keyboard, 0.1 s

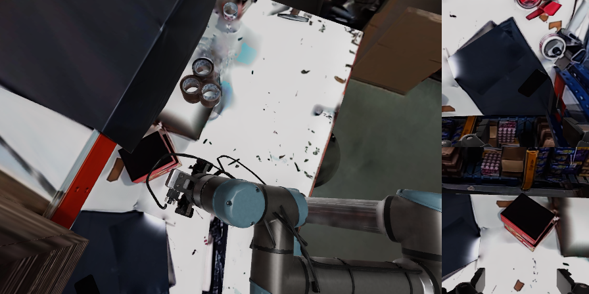R -99 657 56, -43 89 18, 37 -1 93, 88. L -294 651 -381, -44 88 19, -40 -1 -92, 87. Camera 1079, 0 97 24, 100 0 0

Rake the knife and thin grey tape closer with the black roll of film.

R> a1 f12 s1 q3 l2
